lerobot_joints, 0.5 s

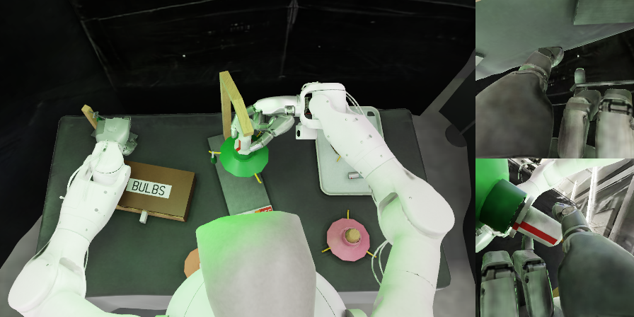R joints 80 -29 16 61 -64 49 30, 459 5 326, -71 63 -31, -70 -69 20, 46, tips -52 -67 200, -49 -123 200, -26 -78 97, -6 -80 91, 13 -86 81. L joints 45 -48 41 73 -125 5 -17, 601 345 104, 37 2 -93, 88 31 36, 28, tips -45 78 195, -45 114 195, -25 79 97, -4 81 92, 15 86 82. Camera 48 38 1169, 40 -2 -92, -3 -100 0
{"right_j1.pos": 79.9, "right_j2.pos": -29.0, "right_j3.pos": 15.8, "right_j4.pos": 61.0, "right_j5.pos": -64.3, "right_j6.pos": 48.7, "right_j7.pos": 30.2, "right_grip.pos": 48, "right_thumb_x.pos": -52.5, "right_thumb_y.pos": -67.2, "right_thumb_z.pos": 199.9, "right_index_x.pos": -49.2, "right_index_y.pos": -122.8, "right_index_z.pos": 199.7, "right_middle_x.pos": -25.7, "right_middle_y.pos": -77.6, "right_middle_z.pos": 96.6, "right_ring_x.pos": -5.6, "right_ring_y.pos": -80.4, "right_ring_z.pos": 90.6, "right_little_x.pos": 13.1, "right_little_y.pos": -86.4, "right_little_z.pos": 80.6, "left_j1.pos": 44.9, "left_j2.pos": -47.9, "left_j3.pos": 40.9, "left_j4.pos": 72.9, "left_j5.pos": -125.1, "left_j6.pos": 5.2, "left_j7.pos": -17.4, "left_grip.pos": 29, "left_thumb_x.pos": -45.5, "left_thumb_y.pos": 78.2, "left_thumb_z.pos": 194.7, "left_index_x.pos": -44.7, "left_index_y.pos": 114.2, "left_index_z.pos": 194.8, "left_middle_x.pos": -24.9, "left_middle_y.pos": 78.6, "left_middle_z.pos": 97.2, "left_ring_x.pos": -3.9, "left_ring_y.pos": 80.8, "left_ring_z.pos": 92.5, "left_little_x.pos": 14.8, "left_little_y.pos": 85.6, "left_little_z.pos": 82.0}

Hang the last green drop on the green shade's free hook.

{"right_j1.pos": 79.9, "right_j2.pos": -29.0, "right_j3.pos": 15.8, "right_j4.pos": 61.0, "right_j5.pos": -64.3, "right_j6.pos": 48.7, "right_j7.pos": 30.2, "right_grip.pos": 51, "right_thumb_x.pos": -52.1, "right_thumb_y.pos": -68.0, "right_thumb_z.pos": 199.7, "right_index_x.pos": -49.1, "right_index_y.pos": -122.4, "right_index_z.pos": 199.6, "right_middle_x.pos": -25.6, "right_middle_y.pos": -77.5, "right_middle_z.pos": 96.7, "right_ring_x.pos": -5.6, "right_ring_y.pos": -80.4, "right_ring_z.pos": 90.6, "right_little_x.pos": 13.0, "right_little_y.pos": -86.5, "right_little_z.pos": 80.5, "left_j1.pos": 45.7, "left_j2.pos": -46.5, "left_j3.pos": 40.9, "left_j4.pos": 70.5, "left_j5.pos": -128.1, "left_j6.pos": 4.7, "left_j7.pos": -18.0, "left_grip.pos": 31, "left_thumb_x.pos": -45.0, "left_thumb_y.pos": 79.1, "left_thumb_z.pos": 194.3, "left_index_x.pos": -44.7, "left_index_y.pos": 114.2, "left_index_z.pos": 194.8, "left_middle_x.pos": -24.8, "left_middle_y.pos": 78.5, "left_middle_z.pos": 97.3, "left_ring_x.pos": -3.9, "left_ring_y.pos": 80.8, "left_ring_z.pos": 92.5, "left_little_x.pos": 14.7, "left_little_y.pos": 85.7, "left_little_z.pos": 81.8}
